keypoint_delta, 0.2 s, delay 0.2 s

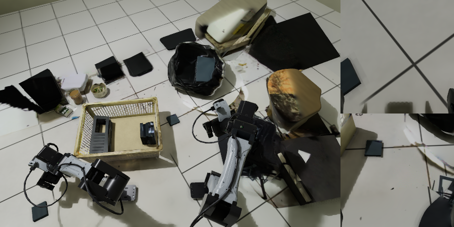R 176 707 420, -32 70 64, 89 0 45, 97. L -571 865 231, -71 70 -10, 9 23 97, 97. Camera 972, -2 84 55, 100 2 0

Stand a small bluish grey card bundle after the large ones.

R500500500496500498504501502 L531566443422432425552482434
